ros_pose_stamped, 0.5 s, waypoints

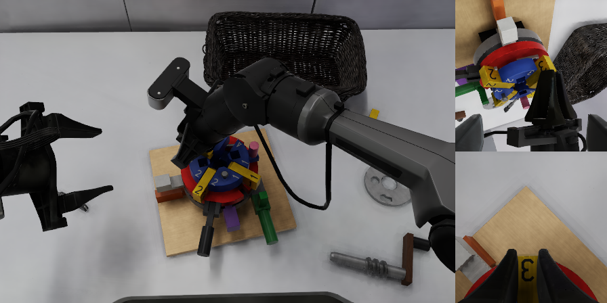R 339 63 135, 25 44 -86, 87 -50 0, 14. L 249 170 218, 44 -59 -68, 89 23 39, 65. Camera -9 9 698, 50 -1 -87, -1 -100 1
right_pose: {position: {x: 0.3392, y: 0.0627, z: 0.1350}, orientation: {x: -0.835, y: -0.483, z: -0.228, w: 0.130}}
right_gripper: {position: 0.0137}
left_pose: {position: {x: 0.2495, y: 0.1698, z: 0.2183}, orientation: {x: 0.617, y: 0.677, z: -0.074, w: 0.395}}
left_gripper: {position: 0.0647}

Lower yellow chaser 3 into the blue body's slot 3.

right_pose: {position: {x: 0.3397, y: 0.0611, z: 0.1226}, orientation: {x: -0.836, y: -0.480, z: -0.230, w: 0.131}}
right_gripper: {position: 0.0000}
left_pose: {position: {x: 0.2499, y: 0.1696, z: 0.2178}, orientation: {x: 0.615, y: 0.679, z: -0.075, w: 0.394}}
left_gripper: {position: 0.0657}
